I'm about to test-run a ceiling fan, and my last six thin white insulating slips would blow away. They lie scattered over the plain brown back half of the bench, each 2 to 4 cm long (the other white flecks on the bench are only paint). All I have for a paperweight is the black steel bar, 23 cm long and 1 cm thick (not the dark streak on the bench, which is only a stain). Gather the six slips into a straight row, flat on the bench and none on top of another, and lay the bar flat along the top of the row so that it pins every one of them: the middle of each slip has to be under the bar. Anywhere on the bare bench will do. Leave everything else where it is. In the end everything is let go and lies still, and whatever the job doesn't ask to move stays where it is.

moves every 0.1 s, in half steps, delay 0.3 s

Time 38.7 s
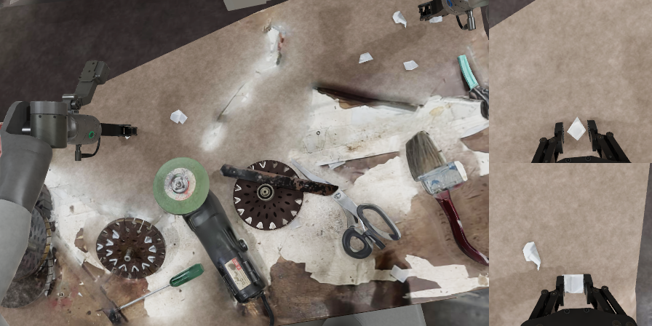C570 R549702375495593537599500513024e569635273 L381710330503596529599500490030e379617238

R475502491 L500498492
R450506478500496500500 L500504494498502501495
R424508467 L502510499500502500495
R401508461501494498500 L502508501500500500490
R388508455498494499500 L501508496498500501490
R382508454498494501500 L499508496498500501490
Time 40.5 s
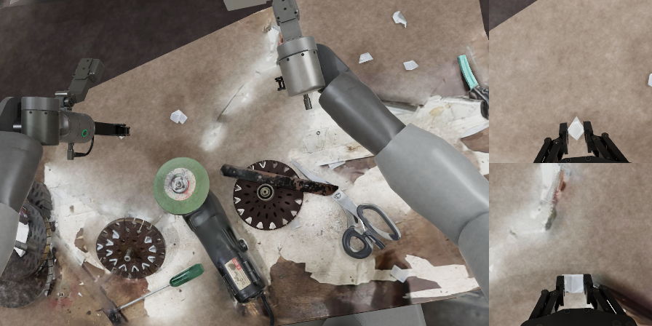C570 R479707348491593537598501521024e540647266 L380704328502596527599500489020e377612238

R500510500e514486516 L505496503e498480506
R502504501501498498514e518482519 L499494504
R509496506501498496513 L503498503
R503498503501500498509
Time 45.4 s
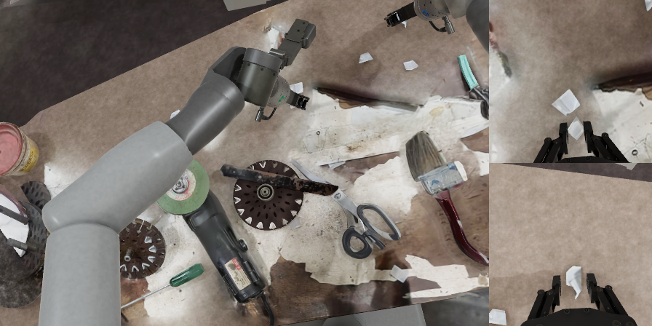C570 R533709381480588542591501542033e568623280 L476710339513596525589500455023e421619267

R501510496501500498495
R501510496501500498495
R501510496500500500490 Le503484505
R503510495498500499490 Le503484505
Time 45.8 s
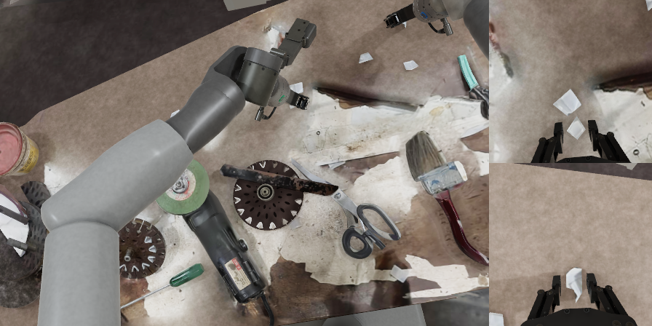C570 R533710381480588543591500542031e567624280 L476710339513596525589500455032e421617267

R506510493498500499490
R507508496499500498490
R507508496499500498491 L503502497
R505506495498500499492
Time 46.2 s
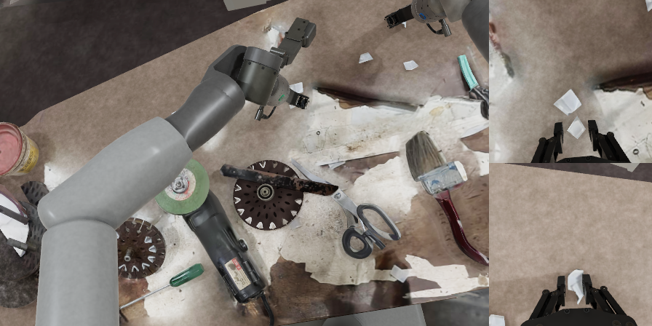C570 R532710381479588543591501542020e566624280 L476710339512596525589500455032e421616268

R505500495498500499495
R505494495499500498495
R505476497501502498505
R498456501 Le503486505
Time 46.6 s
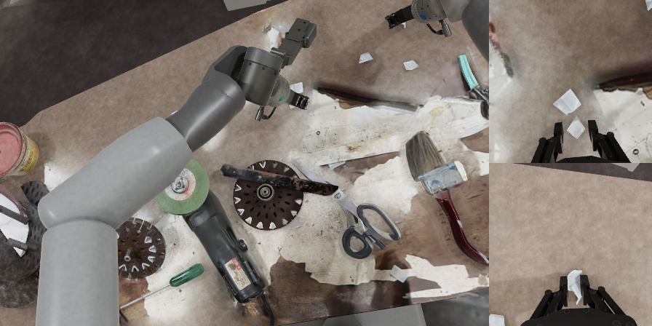C570 R533710381479588543591501542016e567624280 L476710339512596525589500455032e421616268

R495454503 Le503486505
R495458505 L497498503
R497476505
R495488505
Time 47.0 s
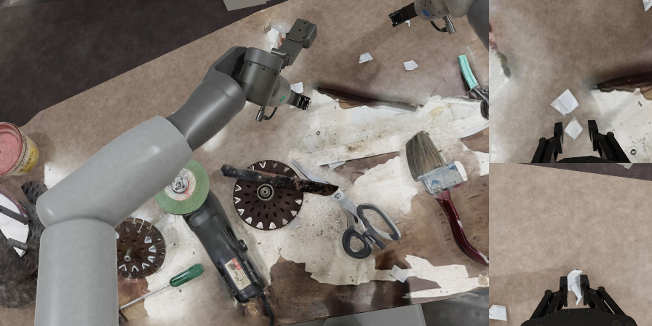C570 R534706380481589542591499541016e570623279 L477710339513596525589499455032e421615268

R495494503
R495494503
R495494503
R495494503
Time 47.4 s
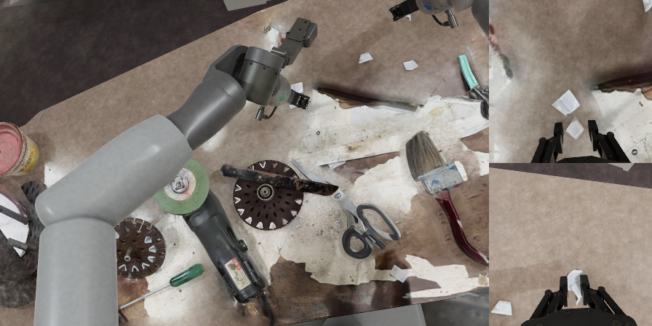C570 R534703380481588543591499541016e572622279 L477710339513596525589500455032e422614268

R498496501
hold
hold
hold
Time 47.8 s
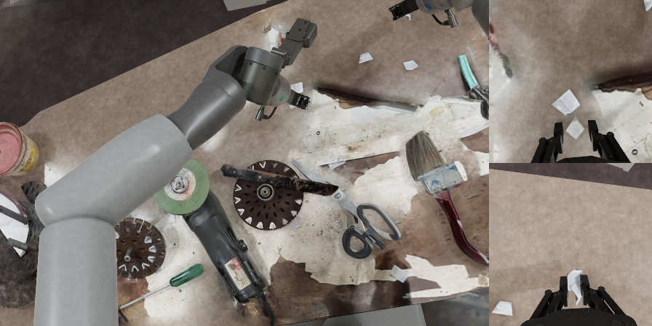C570 R534702380481588543591499541016e572622279 L477710339513596525589500455032e422614269

hold
R487500494 L500492500
R474500489499502502500 L498484499
R443506474498508501500 L486474498502494501500
R419510464498512499500 L473468499502486501500
R381512451499512502500 L451472497502472499509
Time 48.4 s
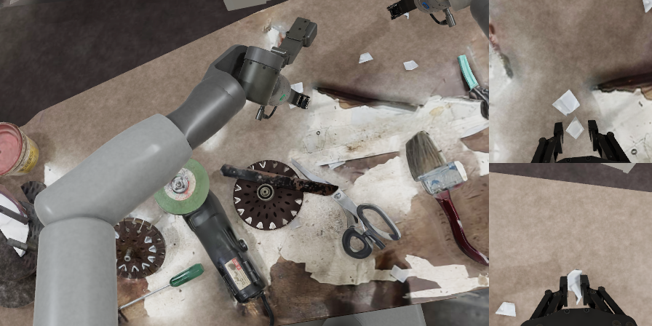C570 R531701380481588544591500541016e571623279 L477708339513596525589500455032e420614268

R374514445499514502500 L433476496503460497509
R367516441497514503500 L413488493504452499505
R368514444497514503500 L406498489504448499500
R375514448499514504500 L404502487502446499500e442538460
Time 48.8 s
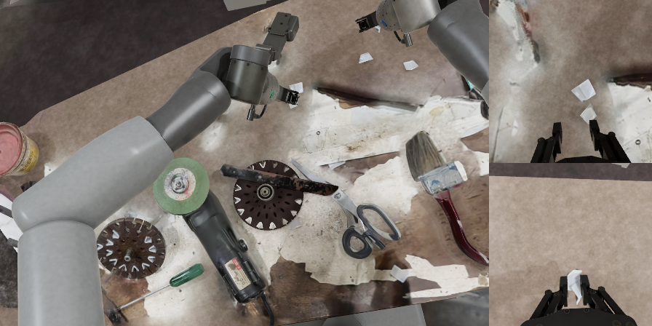C570 R512702373487588546596499530016e564631276 L467703339507596529597500474039e412613266

R385514449499514502500 L404500489504446499500e449544457
R414520458498510501500 L410502486505446497500
R435524470498506501500 L406502487502446499500
R475528485 L404500489504446501500
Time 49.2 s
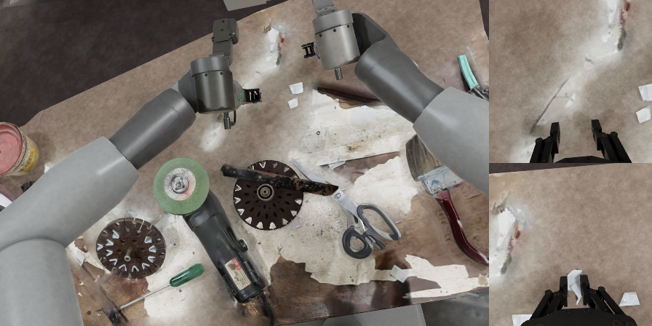C570 R488704363492588548598500518016e550638274 L446702338494594533599501514040e401616260

R490528491 L403498491504444501500e477528469
R503522497 L416500488502452501500e484530473
R501514496 L426504490502456501500
R499506498498500499514 L444502493502470501500
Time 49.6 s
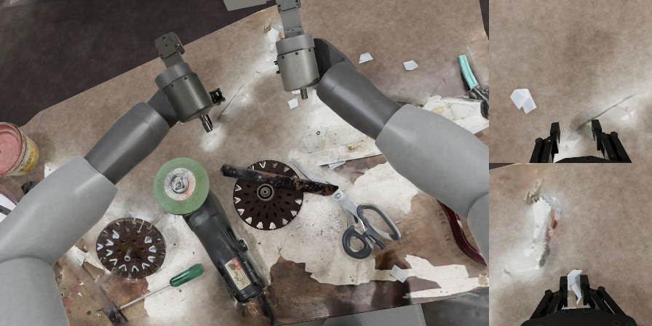C570 R480708360492588547599501515016e542640272 L426701336481593531585500552040e395620254

R499504496498500499513 L464502495502482501500
R499500498500500500509 L483502495500490500500
L492502498
L496500499
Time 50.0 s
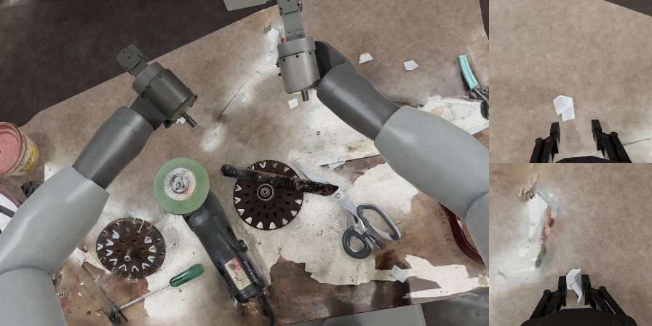C570 R480709359492588546599501515027e542640272 L415701335474592528571499570040e393623251

R502504499
R502504499
hold
hold
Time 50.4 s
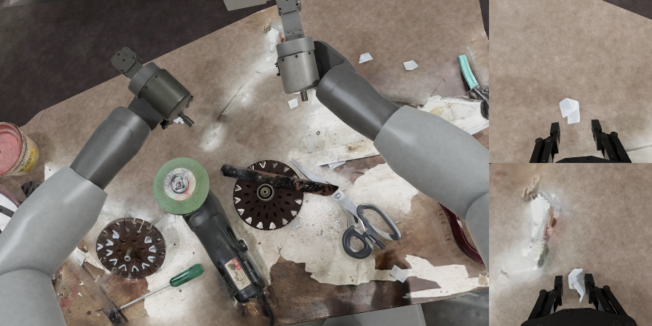C570 R480709359492588547599501515028e542640272 L414701335473593527570499571040e392623251

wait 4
R500492500 L496508501
R502484499 L491516504
R518474496500494500500 L484526506
R537470493498490499500 L481532507
R575474491498484499506 L486532505
R599480487498478499506 L493526502
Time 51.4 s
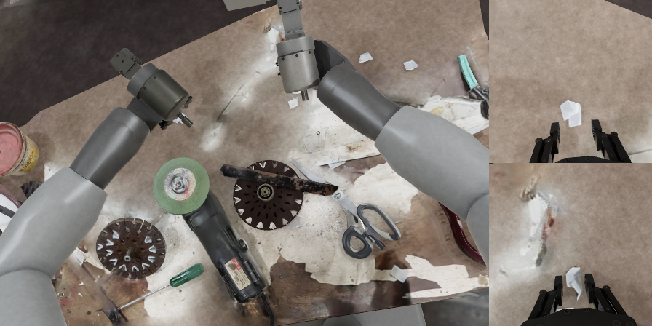C570 R481706359492588546599500517028e546641272 L413704336474593527570499571040e393624250

R624490484498474499500 L499520502
R629494481498472499500 L500516500e509516498
R640496482497472497500 L500510500e507516496
R638498481497472497500 L502508499
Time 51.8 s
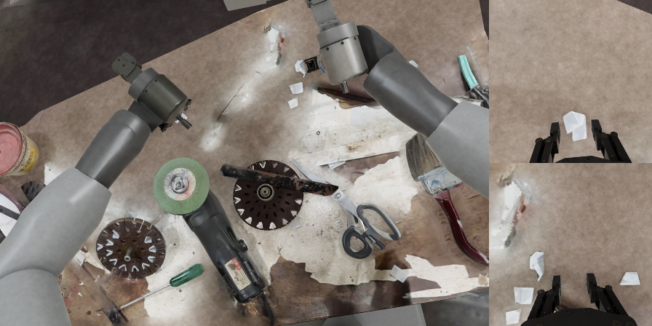C570 R500702356485589543595501532033e564639270 L411709336474593527570499571040e394626251

R626494486499476498500 L502508501500500500495
R611494488499478498500 L502508499500500500495
R575494491499484498500 L501508496498500499490
R549494495499492498500 L503508497498500499490
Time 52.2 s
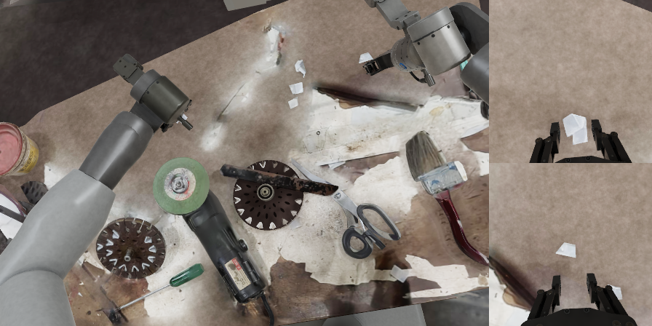C570 R524703353478590538588501548033e586631266 L411710337473592527570499571039e395627250

R517496498 L503508497500502500490
R506496502e507480506 L505508497500502500490
R498496501e504482507 L505508497498500499490
R503494503 L503508497498500499490
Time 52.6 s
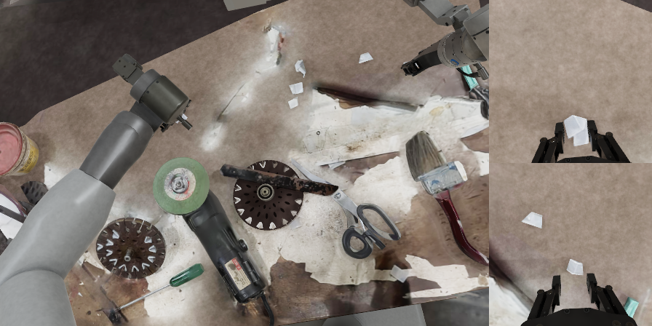C570 R538702351476591535582500557033e596623263 L410710337473592527570500571026e395627250

R499496502 L503500497500500500495
L503494497500502500495
L503476497500502500495
L499456502500500500505
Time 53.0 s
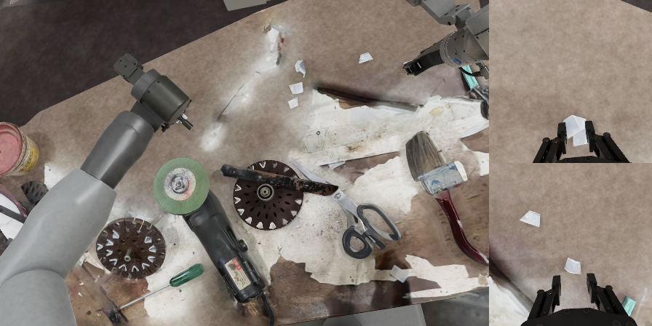C570 R538702351476591535582500557033e596621264 L410710337473592527570500572024e395627250

L500452508
Re502484507 L500458508
Re503484505 L499478504
R505498503 L498488506
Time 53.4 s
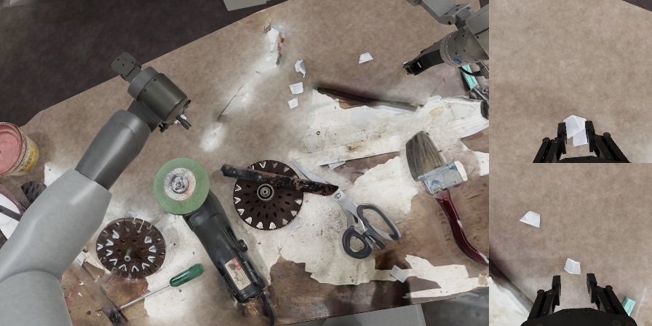C570 R538702351476591535582500557033e596620264 L411706335473593526570500571024e394626250

L499494504
R499504498 L499494504
R501502498 L499494504
L499494504
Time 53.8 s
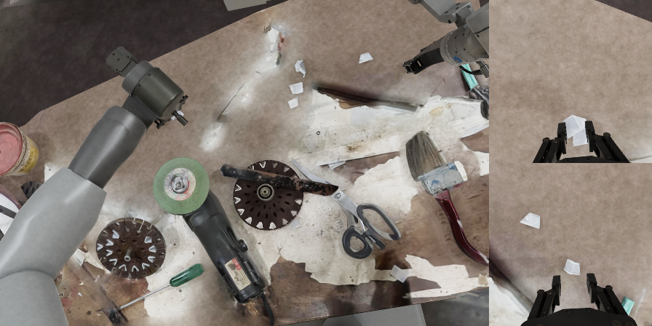C570 R538701351476591535582500557033e596619264 L411702336473593526570500571024e393625250

L499496502
hold
hold
hold
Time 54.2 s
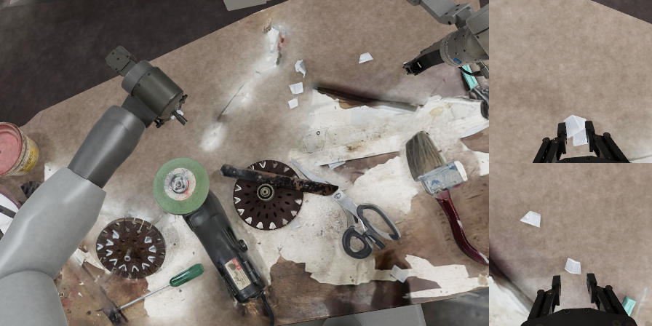C570 R538702351476591534582500557033e596619264 L411702336473593526570500571024e393625250

R499506504 L510500501500506500500
R497514505 L523500498500512500500
R490526506 L555504494500528500500
R490532508 L579506492500540500500
R493534502 L603508488500550500500
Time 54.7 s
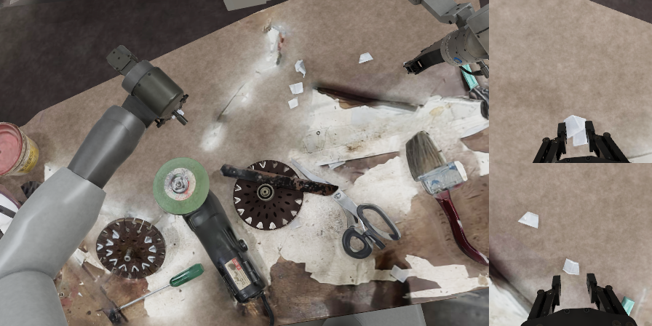C570 R538702352476591535582500557033e596619265 L412702336474593527572500569024e393625250

R496528499 L616510485500556500500
R497522497 L623510483498560499500
R497518497 L620508485499558502500
R497514497 L620506487500558500500e533512517
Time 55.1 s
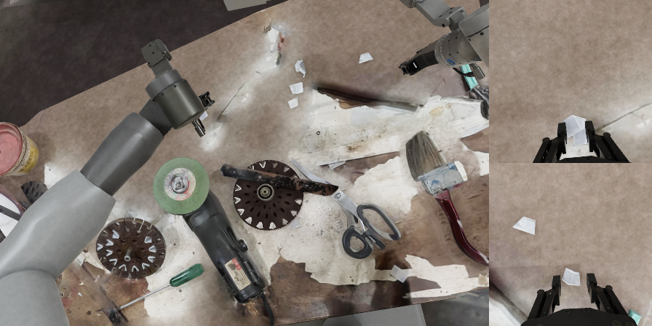C570 R537707354476590535582500557033e593621266 L429702335483592534589500545024e394625251

R497510495 L623508483498560499500e537514518
R497508495500498500495 L615512481498554499500
R497510495500498500495 L606512483498550499500
R498510493498498499490 L575516489500536500500
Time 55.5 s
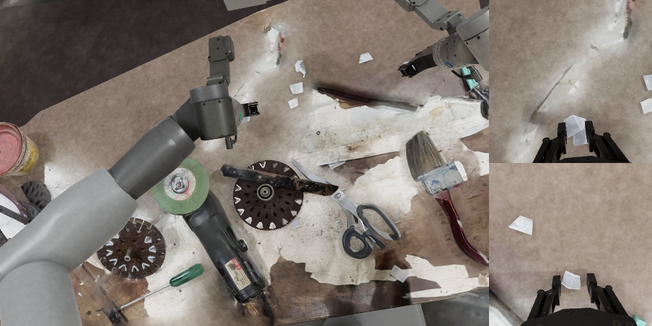C570 R537710354476590535583500557033e592622267 L453703333499592538600500503024e399626254

R500510494499500498490 L553520494499526502500
R502510494499500498490 L526524495498514501500
R502508492498500499490 L511522499e511518497
R500508492498500499490 L498520499e506518493
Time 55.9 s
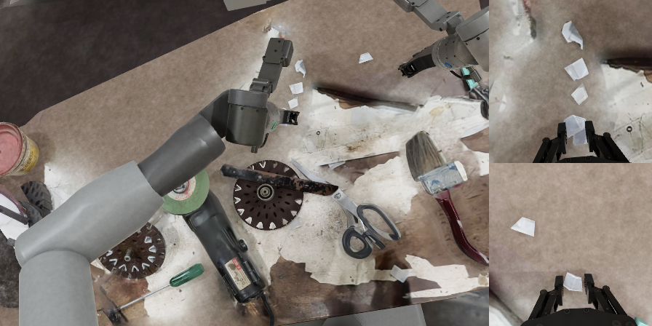C570 R536710354475590536582500557025e592622267 L472706330511592537596500472024e405627258

R500508492498500499495 L504516493
R500502494498498499495 L503506497500500500514
R500496494498498499495 L502502499500500500513
R500476494498500499505 L503502497500500500509
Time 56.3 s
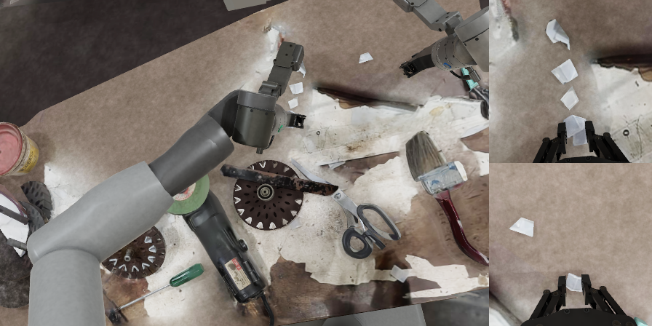C570 R536710354476590536582500557020e592622267 L474709330512593536595500468024e408629258

R499458498 L503502497
R497452505 L503502497
R497460505
R497478503
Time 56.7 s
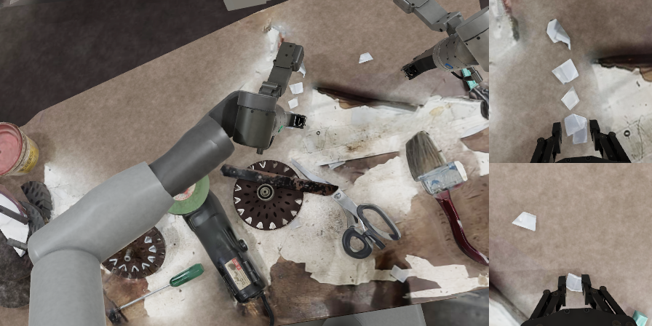C570 R537708352476591534582500557020e593621266 L474709330512593536595500468035e408629258

R497490503
R499496502
R499496502
R498496501
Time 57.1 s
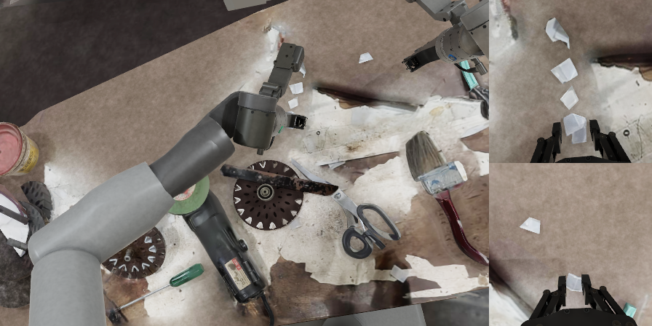C570 R537702353476591534582500557020e595619266 L474709330512593536595500468035e408629258

hold
hold
hold
hold
R487500503500502500500 L500494500
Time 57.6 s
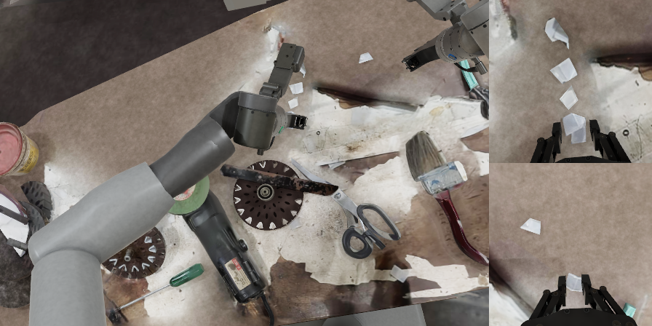C570 R536702353476591535582500557020e594619266 L474709330512593536595500468035e408629258

R473502507500506500500 L500486500
R438506514500512500500 L486470507
R416510519500518500500 L471458515
R386510525499524502500 L444452533
R376512529498528501500 L425452540
R366512528497526503500 L404454551
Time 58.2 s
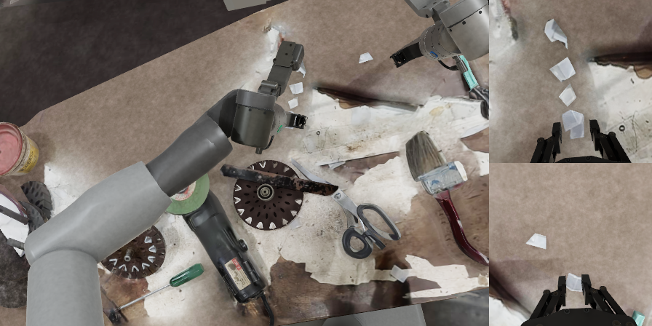C570 R529702356479590537586499551020e588623269 L474706329512593535595500468035e406627258

R368512529499526502500 L392456556
R380510530499526502500 L387458559
R387510528499526502500 L387458559
R417514523500520500500 L387458557
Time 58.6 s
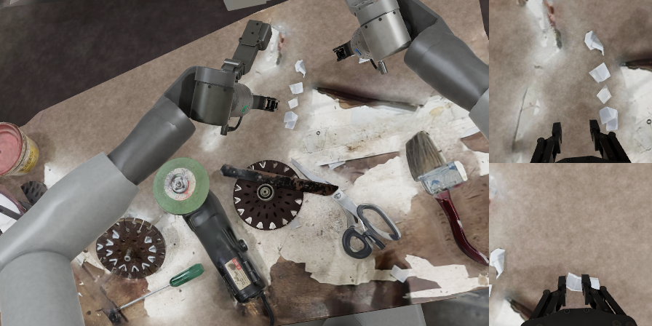C570 R505704363487591540595499533020e565631276 L459697337513593535594499467035e400621257

R440518515500512500500 L386460554
R477520510501506498500 L398464549
R493520502 L408468544
R502516501 L434476530
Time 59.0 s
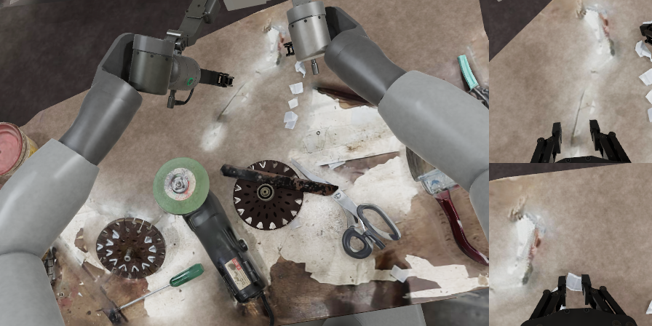C570 R483707368493590542599500516020e539630279 L436688349514593535594499466035e395613257

R502512501 L456482519
R500504500500500500514 L481492509e504472507
R500498500500500500513 L488496505e503474505
R500498500500500500509 L489496503
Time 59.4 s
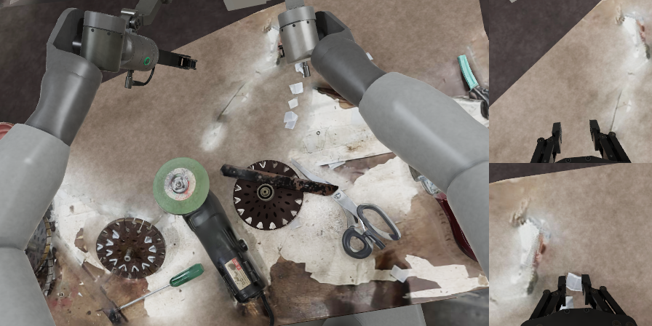C570 R482709368494590542599500516020e534629279 L424684355513593535595499467035e395607258

L493498502
L496498501
L496498501
L496498501
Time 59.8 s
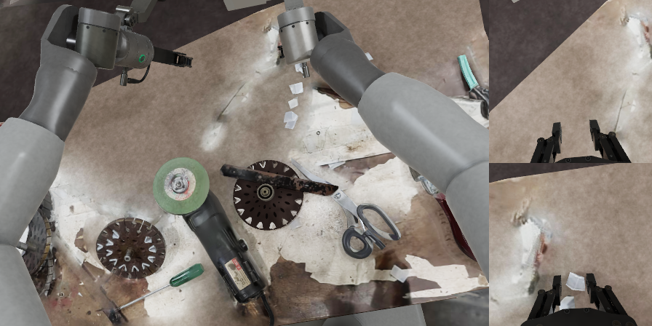C570 R482709368493590542599500516032e533629279 L422683356512593536595500468036e395603259

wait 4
R500494500
R500486500
R509476498502504501500
R518468494504508501500
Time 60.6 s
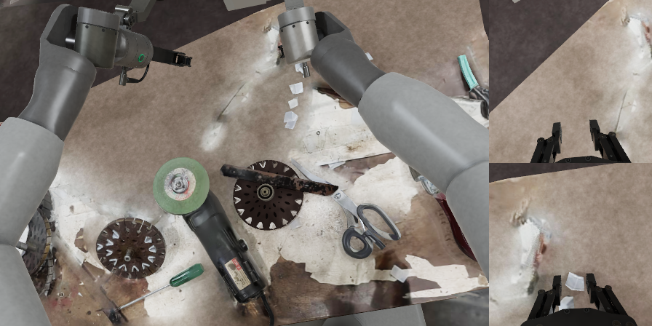C570 R482709368494591542599500515032e535629279 L422683356512593536595500468036e395603259

R544474483506518502506
R563482473510526503506
R582494464512532503505
R594500459512538501500
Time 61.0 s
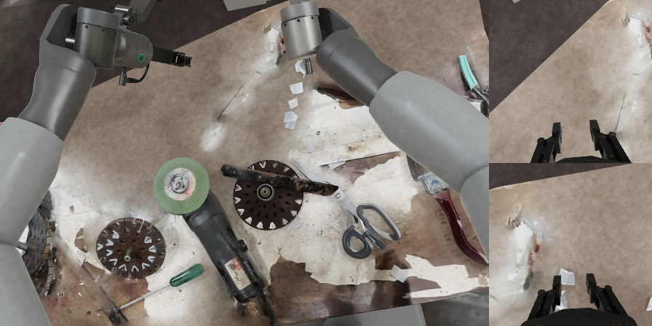C570 R488703368498589545600499508033e542633277 L422683356512593536595500468036e395603259

R587504461510534501500
R573504466508528500500
R552502477506520500500
R531502484504514499500
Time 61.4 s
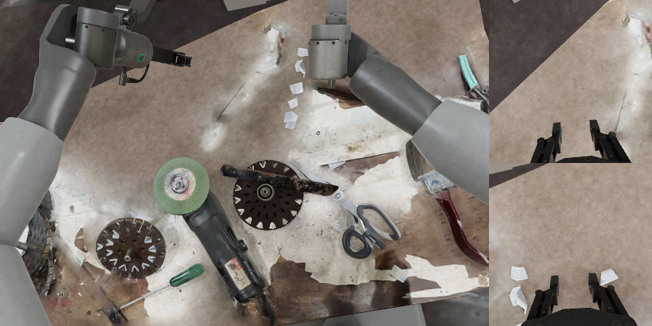C570 R504701362509585552599499484038e554641271 L422683356512593536595500468036e395603259

R513502491502506499500
R503502497
hold
hold
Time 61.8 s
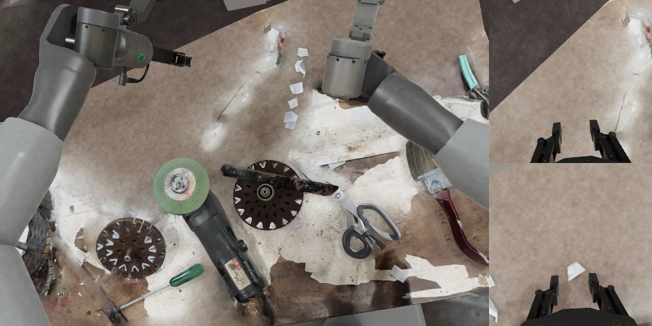C570 R514701358516583553596500471038e561645267 L422683356512593536595500468036e395603259

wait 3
R501508504
R504514507
R510524511
R508530515
R505528512
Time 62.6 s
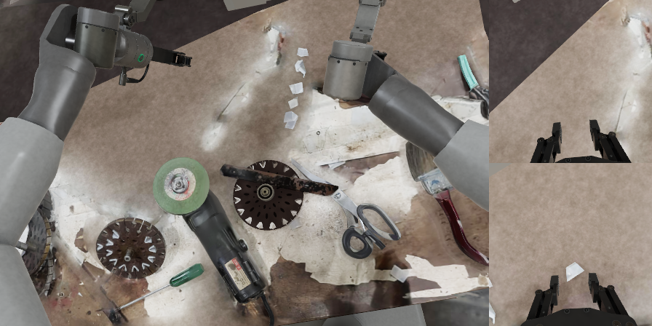C570 R514702358516583553596500471038e561645266 L422683356512593536595500468036e395603259

R502522507
R499516504
R499512502
R498508501
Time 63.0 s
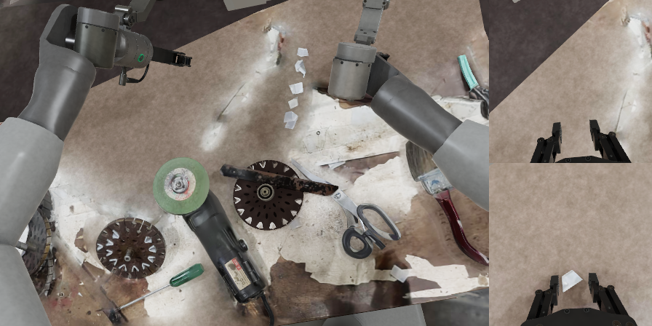C570 R516708360517583553596499471038e560645267 L422683356512593536595500468036e395603259

R498508499
R499508498499500502495
R499510498499500502495
R499510496498500499490
